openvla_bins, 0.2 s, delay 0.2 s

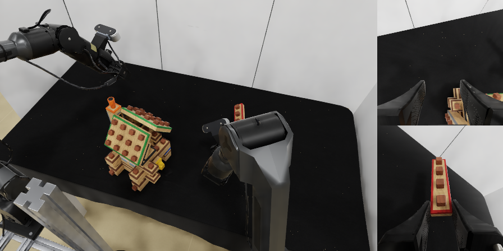R 158 23 811, 41 -41 82, 78 -31 -55, 31. L -204 -159 774, 40 19 90, 81 39 -44, 52. Camera 736, 0 -63 -77

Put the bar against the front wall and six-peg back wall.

123 124 129 125 129 112 0 148 132 132 125 134 136 133
